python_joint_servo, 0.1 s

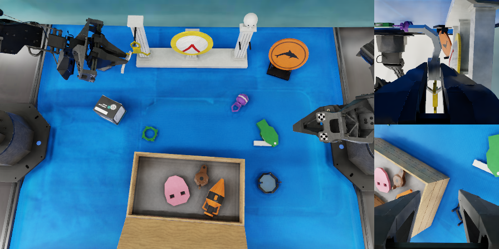R joints 10 -47 52 -17 51 93, 6 -223 205, 14 60 -79, 28 -79 -55, 37. L joints 65 8 55 -98 54 -32, 215 176 83, 1 -89 -46, 100 1 -1, 11. Camera -137 -2 687, 28 1 -96, 2 -100 -1
right.servo_j([0.173, -0.820, 0.904, -0.301, 0.891, 1.614])
right.gripper.move(0.037)
left.servo_j([1.136, 0.134, 0.954, -1.718, 0.951, -0.562])
left.gripper.move(0.011)

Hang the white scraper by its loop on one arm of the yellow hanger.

left.servo_j([1.135, 0.139, 0.948, -1.725, 0.949, -0.549])
left.gripper.move(0.000)
